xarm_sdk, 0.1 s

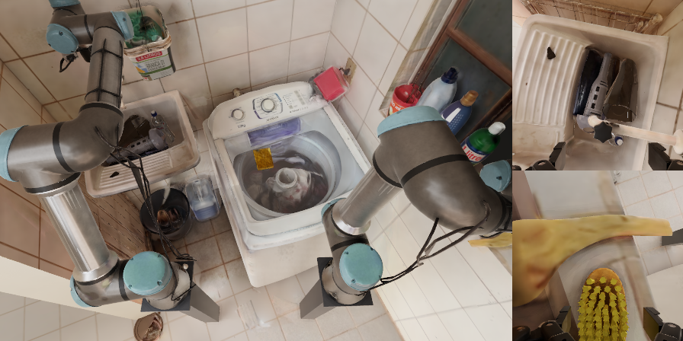R 193 -792 43, 0 -9 -100, -1 100 -9, 79. L 679 528 210, 0 0 -100, 86 52 0, 87. Camera -189 -21 962, 52 1 -85, -2 -100 -2
right.set_servo_cartesian([192.5, -792.2, 42.7, -174.9, 0.0, -179.7])
right.set_gripper_position(762)
left.set_servo_cartesian([679.3, 527.5, 210.1, -180.0, -0.3, 121.1])
left.set_gripper_position(842)

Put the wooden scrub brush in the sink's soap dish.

right.set_servo_cartesian([191.5, -792.5, 28.7, -174.9, 0.2, -179.8])
right.set_gripper_position(759)
left.set_servo_cartesian([679.3, 527.5, 209.9, -180.0, -0.3, 121.0])
left.set_gripper_position(846)
